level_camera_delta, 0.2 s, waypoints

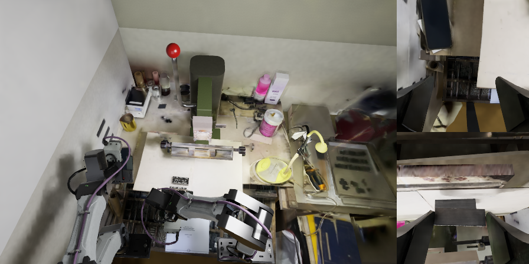R -66 906 285, -5 92 39, -100 -7 5, 70. L -293 833 347, 3 71 70, 100 -1 -4, 87. Camera 947, 2 84 54, 100 -2 0

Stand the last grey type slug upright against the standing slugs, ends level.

R504500499501499499490 L500500500500500500501
